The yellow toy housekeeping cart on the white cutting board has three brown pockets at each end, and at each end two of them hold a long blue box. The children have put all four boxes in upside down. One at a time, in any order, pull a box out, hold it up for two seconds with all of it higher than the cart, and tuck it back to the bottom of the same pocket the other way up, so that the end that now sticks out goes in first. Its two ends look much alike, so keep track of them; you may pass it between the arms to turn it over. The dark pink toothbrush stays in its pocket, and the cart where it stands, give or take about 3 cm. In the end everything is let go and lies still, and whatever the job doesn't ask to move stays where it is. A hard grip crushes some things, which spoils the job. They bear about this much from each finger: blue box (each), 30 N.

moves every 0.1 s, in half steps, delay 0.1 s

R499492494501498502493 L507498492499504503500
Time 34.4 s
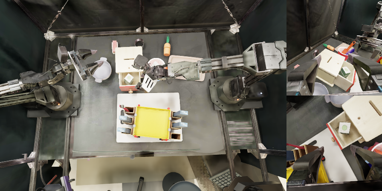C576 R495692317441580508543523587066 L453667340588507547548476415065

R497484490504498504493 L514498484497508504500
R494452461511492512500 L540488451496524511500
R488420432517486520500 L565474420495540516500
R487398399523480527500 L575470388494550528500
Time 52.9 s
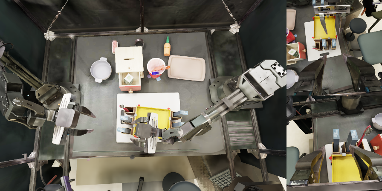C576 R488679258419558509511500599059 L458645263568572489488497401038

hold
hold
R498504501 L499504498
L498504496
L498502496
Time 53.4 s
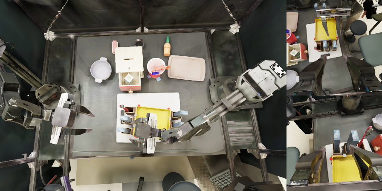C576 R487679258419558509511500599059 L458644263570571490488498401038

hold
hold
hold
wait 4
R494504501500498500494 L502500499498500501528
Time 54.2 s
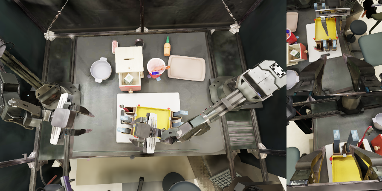C576 R487679258419558509512501599059 L457644263570571490488498401038

R487508505500500500494 L502500499500500500528
R467522506500500500489 L500500500500500500515
R452532507500498500489
R445536506500498500489
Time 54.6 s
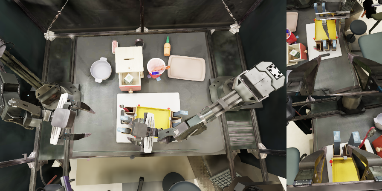C576 R483682258419558509511501599048 L457645263570571490488498401065

R445534507502498499489
R466522504502498499489
R482508500501498502489
R494500496501498502489
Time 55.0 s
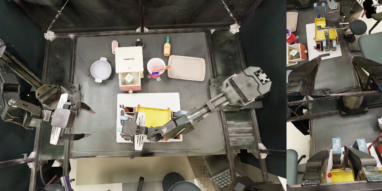C576 R476688260420559509511501599032 L457645263570571490488498401065

R498496496501498502489
R501496497500500500489
R501496497500500500489
R501496497500500500490
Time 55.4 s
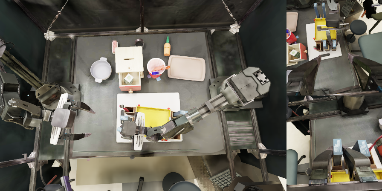C576 R475688260419559508511501599018 L457645263570571490488498401065

R501498497502498499491
R499486498502498499494
R497474499501500502494
R494430501500500500504
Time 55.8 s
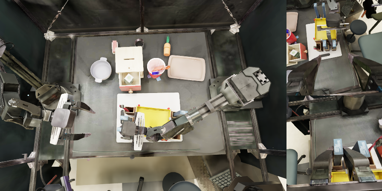C576 R475687260420559508511501599016 L457645263570571490488498401065

R488386499
R485350501
R487330505494502505500
R496346506494502505500
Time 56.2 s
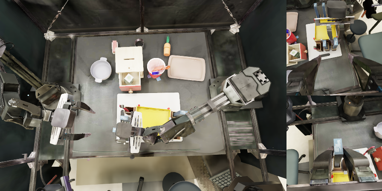C576 R472672259421560509509498600016 L457645263570571490488498401065

R506368508496502504500
R550416502503498505500
R589452495511492508500
R629474484543468505500
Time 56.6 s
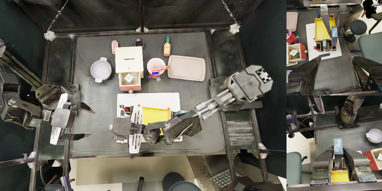C576 R475654261420559510510498599016 L457645263570571490488498401065

R651486475571448502500
R655496478594438499500
R649500485605434499500
R615506493610432496500
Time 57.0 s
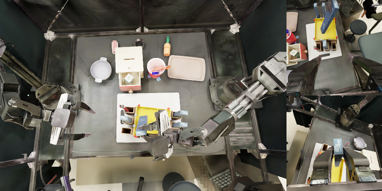C576 R500652257416554509481454587016 L457645263570571490488498401065

R583504496611434493500
R546508502610436491500
R521508503611438489500
R508506503611438489500 L511488499498498492500
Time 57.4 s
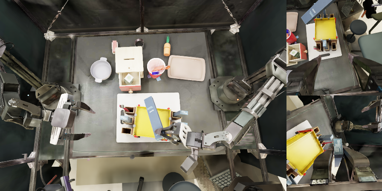C576 R512651255414550509452415521016 L457645263570571490488498401065

R506506504609438490500 L521476498497498486500
R507508501608436488500 L541454493496498471500
R506508499608436488500 L556436492495498460500
R506506499608438488500 L562428489495498455500
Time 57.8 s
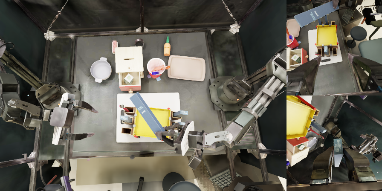C576 R512651255414550510454432443016 L462640263578562490490498401065

R506508499608438488500 L562426489495498455500
R507510501591448490500 L546444493496500466500
R507508501572458491500 L532462497498500479500
R505508502542476494500 L517480503499498489500
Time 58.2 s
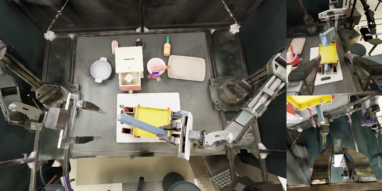C576 R513651255414549509481485403016 L471629261590543489489498401065

R505510502521490496500 L508490503
R504510503510496497500 L502492504
R505510502505498497500 L502494504
R504512503 L502494504
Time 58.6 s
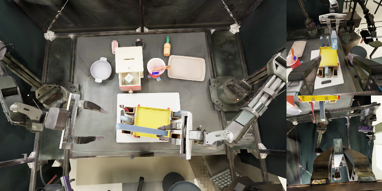C576 R513651255414549509488497401016 L473628261591540490490498401065

R504512503 L501496502
R504508500
R503504501
R503504501
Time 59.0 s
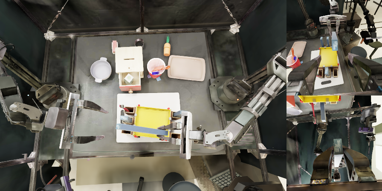C576 R513652255414550509488499401016 L473628261591540490490498401065

hold
hold
hold
L508502498500502500494
L516508496500502500494
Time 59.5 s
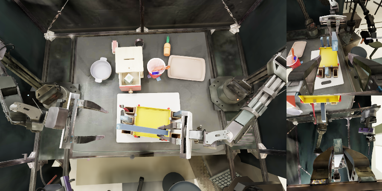C576 R513652255414550509489499401016 L473628261591539490490498401064

L542520494500500500489
L563532491502502499489
L571536489503502501489
L567536491501502502489
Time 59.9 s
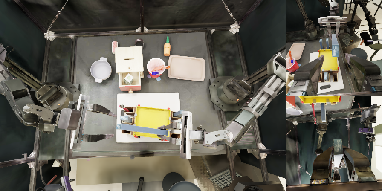C576 R513652255414550509489499401016 L481631260592539490490497401050

L544522493501502502489
L522510495500502500489
L506502495502502499489
L500500496502502499489
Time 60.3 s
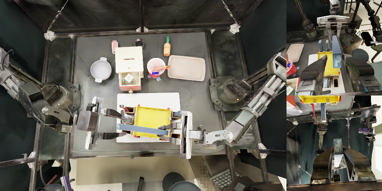C576 R513652255414550509489499401016 L489635259592539490490497401034

L498498496500500500489
L498500496500500500489
L498502496500502500489
L497500499500500500490
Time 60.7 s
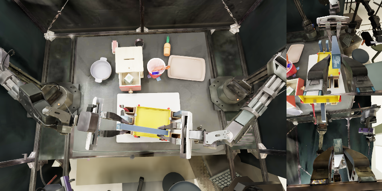C576 R513652255414550509489499401016 L489635259592539490490498401017

L498500501500500500492
L498500501500500500494
L498500501500500500494
L498500501500500500495
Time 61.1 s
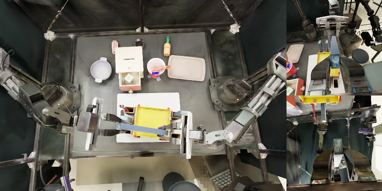C576 R513652255414550509489499401016 L489634259592539489489498401011

R499500498500498500540 L498500501500500500495
R499500498500500500540
R500498500500500500538
R500500500500500500518
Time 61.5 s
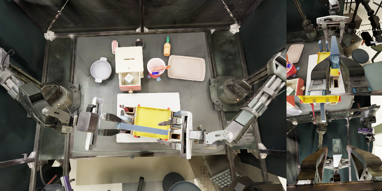C576 R513652255414550509489499401053 L489634259592539490490498401011

R500498500500500500506
hold
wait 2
R507496501 L500502500501500502490
R515490499 L498504501
